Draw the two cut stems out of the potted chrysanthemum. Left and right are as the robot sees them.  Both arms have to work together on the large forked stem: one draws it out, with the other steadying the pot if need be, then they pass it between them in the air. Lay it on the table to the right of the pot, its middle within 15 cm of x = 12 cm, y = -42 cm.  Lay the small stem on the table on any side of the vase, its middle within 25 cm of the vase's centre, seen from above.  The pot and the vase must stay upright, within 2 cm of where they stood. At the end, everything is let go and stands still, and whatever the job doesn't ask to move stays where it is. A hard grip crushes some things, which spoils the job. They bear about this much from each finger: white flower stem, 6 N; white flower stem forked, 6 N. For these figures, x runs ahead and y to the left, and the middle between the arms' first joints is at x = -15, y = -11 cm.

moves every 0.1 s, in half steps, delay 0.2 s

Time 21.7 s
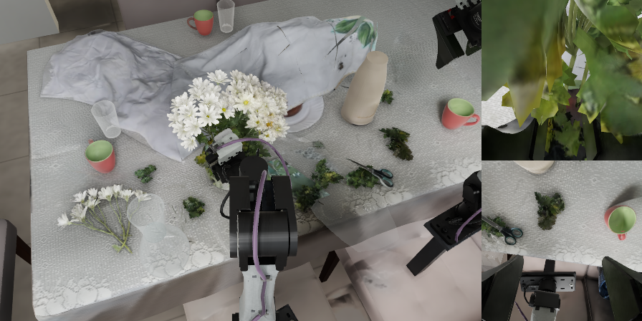C553 R623642431479589541588499547087 L484685398446502584582479553030

L498498498502500500487
hold
hold
hold
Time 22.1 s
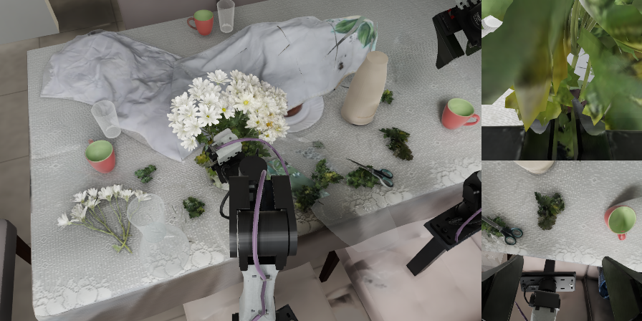C553 R623642431479589541588499547087 L484685398446502584582479553013

L502496500502500500494
L500498500502500500494
L500498500
hold
hold
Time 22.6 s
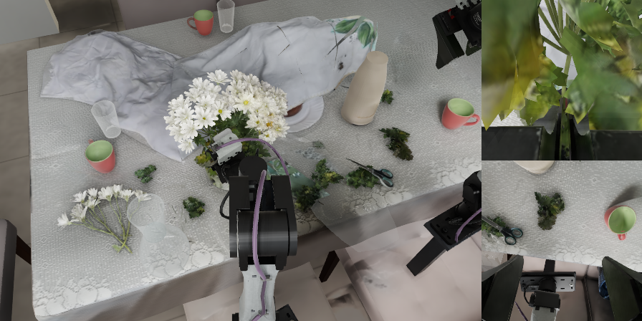C553 R623642431479589541588499547087 L484685398446502584582479553004

hold
hold
hold
hold
hold
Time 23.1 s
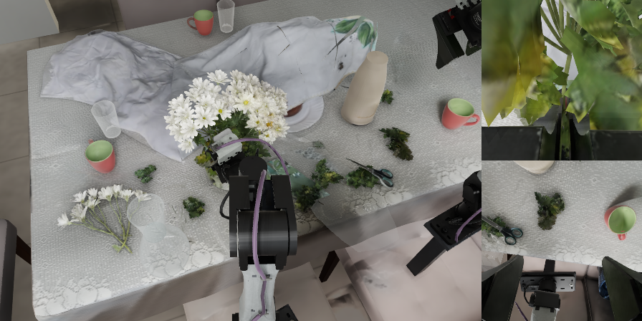C553 R623642431479589541588499547087 L484685398446501584582479553004

R482506501505496505460 L498492498502500498500
R462512504510490512460 L497486496504500497500
R438518503518484521472 L491470495507500495500
R415512500525478530495 L485452492511500492500
R427496500523482530500 L486452492509500492500
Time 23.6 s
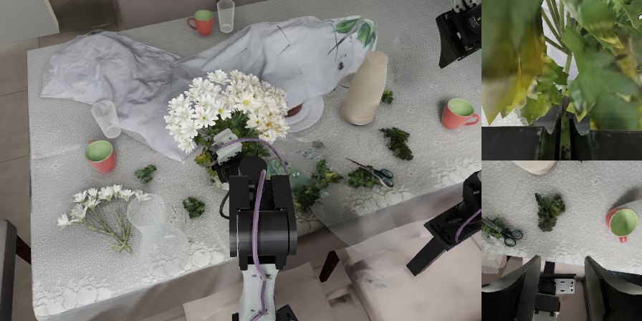C553 R621646431477588541587500550047 L484685398446501584582479553004

R421494501526480534500 L484438487513498492500
R413498501527478538500 L485436484510500490500
R426500494520480531500 L492454487505502493500
R424492493522478533500 L516454475501506496500
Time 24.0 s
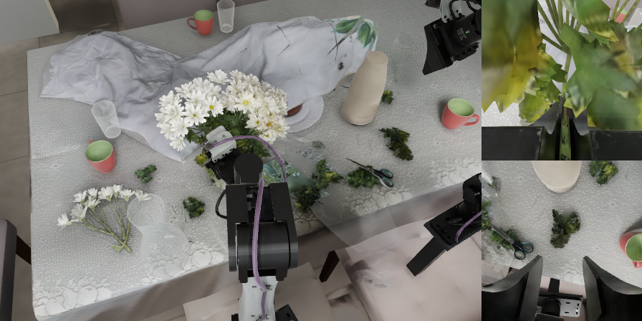C553 R609651429461580545580505560044 L480676396445497583580472552004

R422490493524478536500 L543458466494512501500
R429494488520478533500 L547466464492512501500
R431490487520478531500 L561482455487516506500
R430484494520478533500 L569506450480516512500
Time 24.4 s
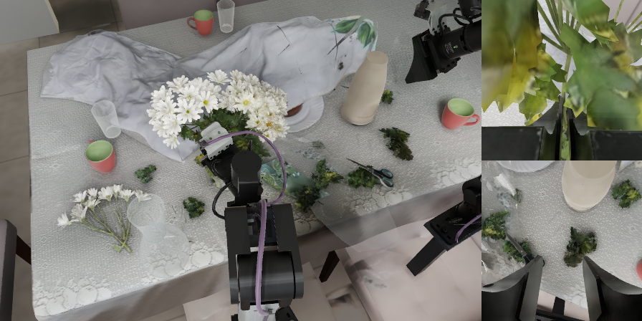C553 R600654427448572546573510568044 L483666392447493585582469549004

R427492486520476533500 L579522440472518517500
R443486489515482528500 L555518452478510514500
R443482487517482530500 L548512449482512513500
R439480486518480532500 L549516443484512513500
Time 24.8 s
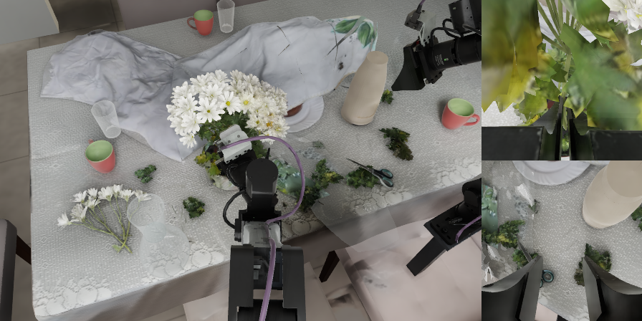C553 R593657425438565544566512574044 L494665386457494590588475540004

R434488479518474532500 L564516432484518515500
R444482483515480528500 L546512448488514512500
R440480482515478530500 L545510454490516510500
R435480477518474533500 L553514454491522506500
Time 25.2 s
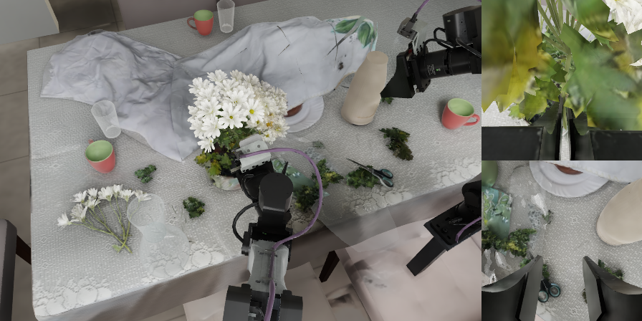C553 R587660423429557541559515580044 L503663379467493594593479531004

R437482474518472532500 L561516453492526503500
R431484467518468535500 L569508462497532505500
R425480464521466539500 L579506474495540505500
R438476468518472535500 L566514485493534505500
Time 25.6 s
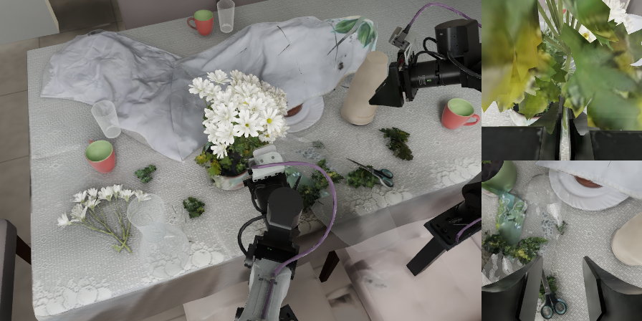C553 R579663420420549536549516586044 L511660373477491597595479521004

R437470466518470535500 L573508498493538509500
R437466464521468539500 L581498511496542513500
R445472465518470533500 L577496513496538513500
R448480456516468532500 L585480522500542514500
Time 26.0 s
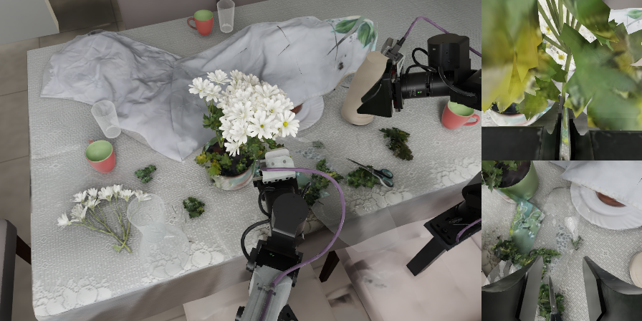C553 R570665414410535526533516593044 L521661373495493600598482503004

R449478452516466534500 L590462529507544515500
R453484453515468530500 L582452527510540512500
R460488444515466530500 L590448525514542512500
R463486439518464533500 L595448524516546511500
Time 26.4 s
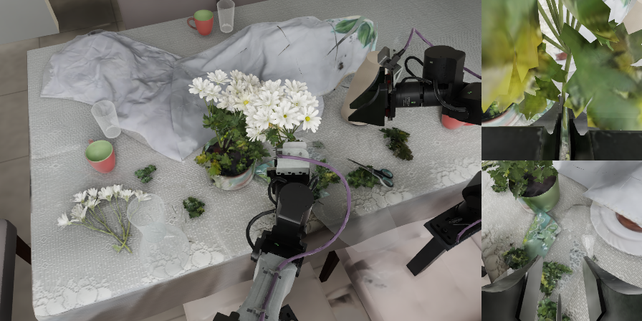C553 R565667409405526516520515597044 L530663378511497599599488489004

R470484444515468530500 L585452520516540509500
R475484437515466530500 L576452516515536508500
R481478436515468530500 L566452509517532507500
R485482434515468528500 L560454508517530505500
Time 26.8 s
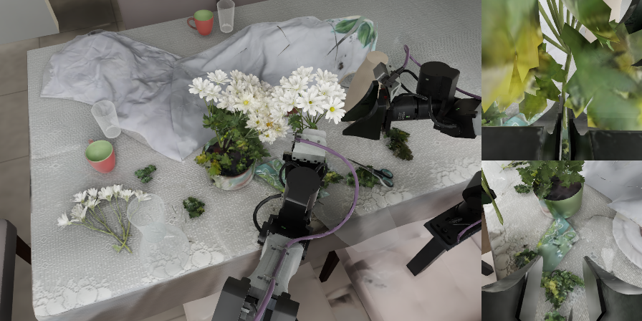C553 R560669401401514502504511599044 L541662382529497596595493471004

R490484439512470524500 L552458505515526506500
R493482448512474522500 L543460503513520504500
R499482456512478520500 L537460502513516502500
R499484460509482517500 L531462501513514502500
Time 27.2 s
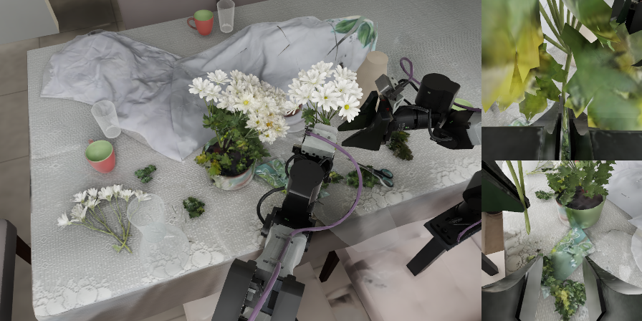C553 R559670394401506492492507599044 L546661384538496593593496462004

R499486470506486513500 L526464498512512500500
R499488472506486511500 L524464498512510500500
R501494471506486509500 L524464500512510500500
R503498469503486508500 L524466500510510500500
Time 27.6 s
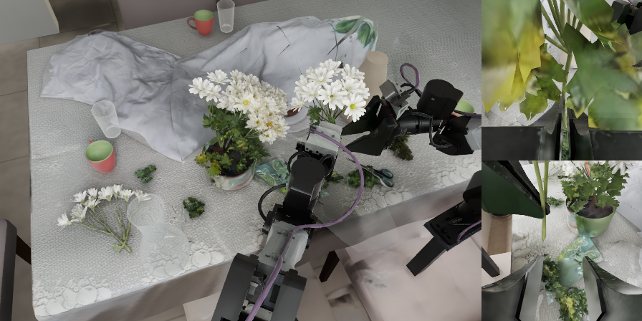C553 R559668390401501486486502599044 L548660384541495591591497459004

R503498469503488508500 L522466498510510500500
R504496473503488508500 L520464497510508500500
R502496477503490506500 L518466497510506500500
R501496484501492506500 L516466499510506500500
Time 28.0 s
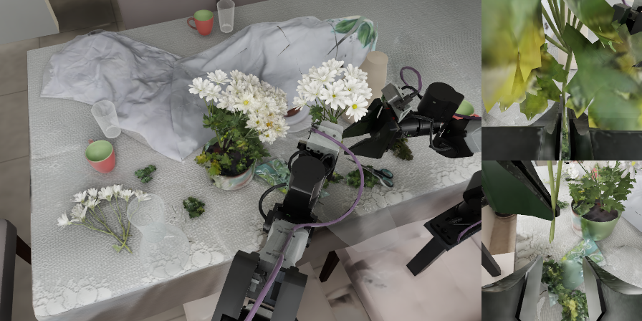C553 R559669388401499483483501599044 L549660385542495590590498457004

R502496486501494504500 L516466499510506498500
R502498486500494502500 L514470498508504499500
R502498486500494502500 L508482497506502499500
R502496487500494502500 L504490497
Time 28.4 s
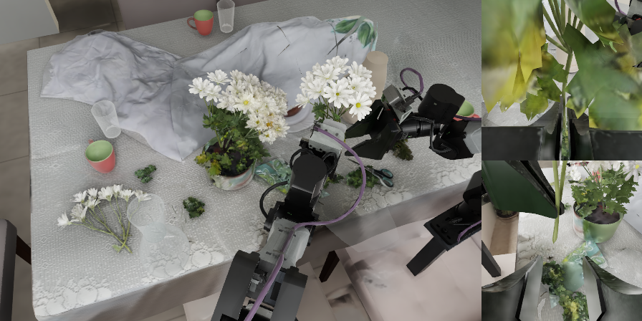C553 R559668387402498482482500598044 L551657385544493589590499456004

R501496492 L498494498
R501496496 L498494498
L498496498
L498496498
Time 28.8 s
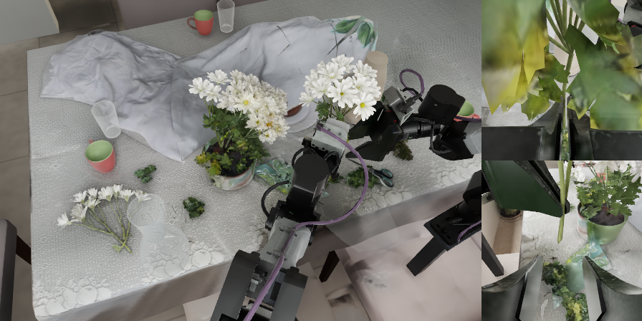C553 R559668386402497480480500598044 L551657385545492589589499455004

L498496498
L498496498
hold
hold
hold
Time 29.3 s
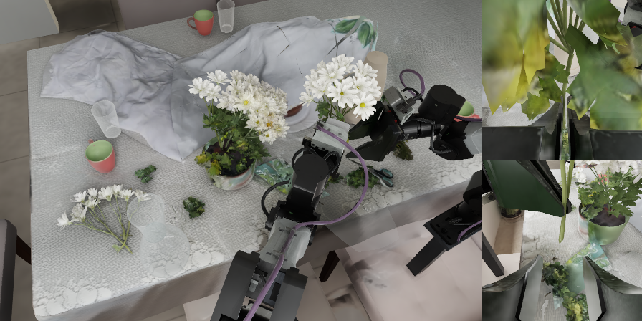C553 R559668386402497479479500598044 L551656384545491589589499455004

hold
hold
R483500497
R464502492
R452502490
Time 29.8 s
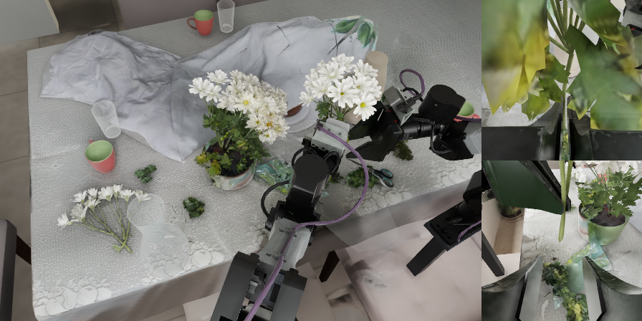C553 R559668385402497479479500598044 L551656384545491589589499455004

R446496503502506500500
R448480515507510505500
R459472523507512507500
R463478522507512507500
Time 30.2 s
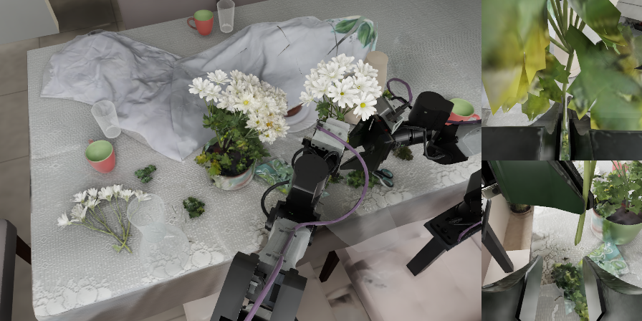C553 R553671380403500475475503597044 L551656384545491589589499455004

R465480522507510507500
R463478519507508507500
R465476518507508507500
R464474516507508507500
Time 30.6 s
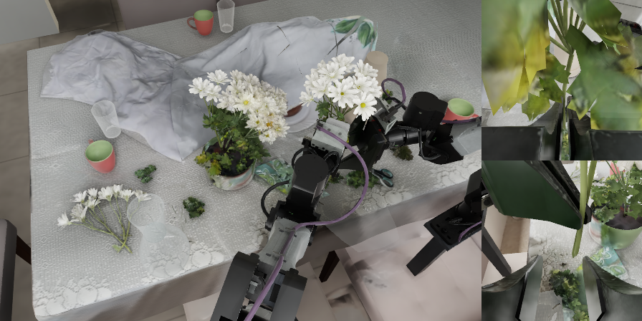C553 R551672380403501476476504597044 L551656384545491589589499455004

R464476516507508507500
R468478518507508507500
R475480520507508507500
R479480522507508507500
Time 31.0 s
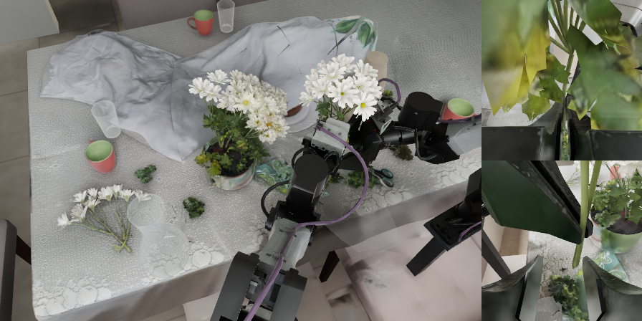C553 R548671379403501476476504597044 L551656384545491589589499455004

R479478520507508507500
R479478520507508507500
R479478520507506507500
R484482515507506507500
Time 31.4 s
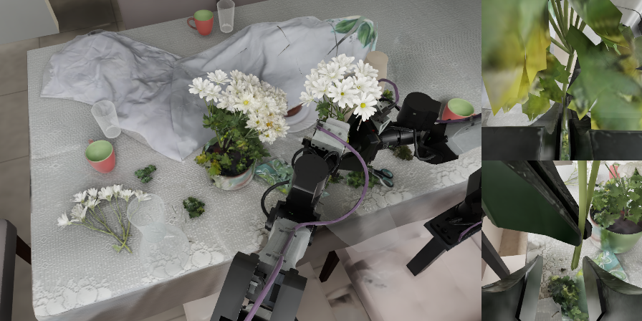C553 R548671380403500477477503597044 L551656384545491589589499455004

R491490510505504503500
R497496505
hold
hold
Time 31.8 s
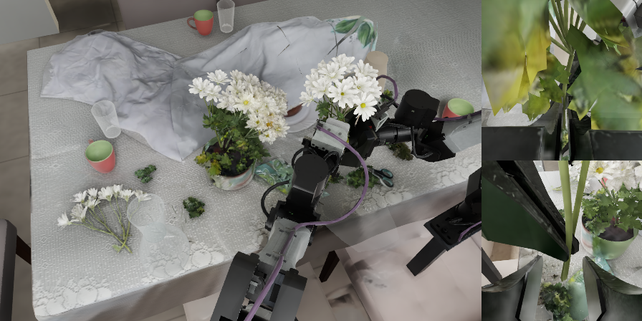C553 R546668382402498480480500598044 L551656384545491589589499455004

hold
hold
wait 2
R502502500500498500467
R502502500500498500467
